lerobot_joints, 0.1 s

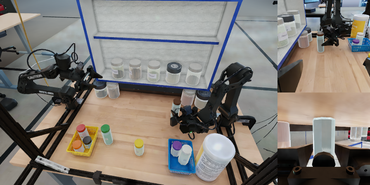R joints 31 104 18 23 76 63, 37 -191 60, 78 59 -21, -61 79 0, 47. L joints 5 9 23 -24 5 1, -1 239 257, -1 -98 -18, -100 1 1, 79. Camera -604 -89 740, 74 14 -66, 16 -99 -2
{"right_j1.pos": 30.7, "right_j2.pos": 104.5, "right_j3.pos": 18.2, "right_j4.pos": 22.6, "right_j5.pos": 75.7, "right_j6.pos": 62.9, "right_grip.pos": 59, "left_j1.pos": 4.7, "left_j2.pos": 9.4, "left_j3.pos": 23.0, "left_j4.pos": -23.7, "left_j5.pos": 4.6, "left_j6.pos": 1.0, "left_grip.pos": 99}

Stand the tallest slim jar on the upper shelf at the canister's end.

{"right_j1.pos": 30.6, "right_j2.pos": 100.9, "right_j3.pos": 18.4, "right_j4.pos": 19.6, "right_j5.pos": 75.2, "right_j6.pos": 62.1, "right_grip.pos": 33, "left_j1.pos": 4.7, "left_j2.pos": 9.4, "left_j3.pos": 23.0, "left_j4.pos": -23.7, "left_j5.pos": 4.6, "left_j6.pos": 1.0, "left_grip.pos": 100}
